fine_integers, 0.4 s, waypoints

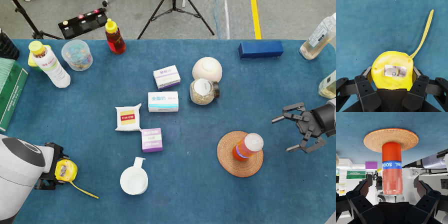R 357 -341 122, -30 88 -36, -95 -32 3, 85. L 250 335 24, 0 -25 -97, -100 1 -1, 65. Camera 134 -4 831, 38 1 -93, 3 -100 0
35746,-34093,12157,-17489,12862,12205,8483,25018,33521,2427,20708,-21016,2744,6456

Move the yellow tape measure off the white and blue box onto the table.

35761,-34103,12157,-17489,12869,12226,8500,25035,33531,2427,20708,-21018,2743,2441
